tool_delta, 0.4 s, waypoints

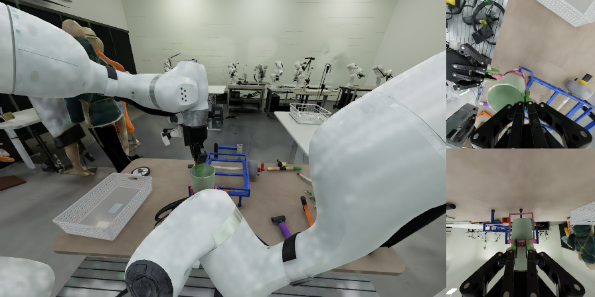R -70 418 396, 6 50 86, -100 0 7, 19. L -84 350 504, 2 100 -8, -44 8 89, 4. Camera 571, 1 47 88, 100 -1 0

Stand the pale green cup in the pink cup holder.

R500500500500500500481 L499501522500499500496
